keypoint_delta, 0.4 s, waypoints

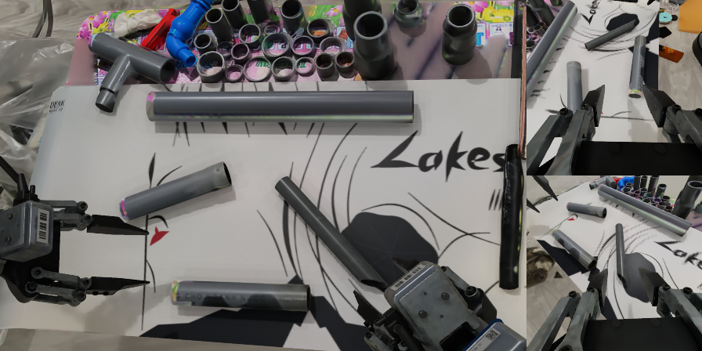R -32 631 136, -48 64 60, 78 -1 63, 44. L -264 626 170, 74 67 6, 8 0 -100, 49. Camera 705, -20 91 36, 98 22 0

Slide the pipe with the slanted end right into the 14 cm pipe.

R500500500496500497503500502 L504507491493496465517496474
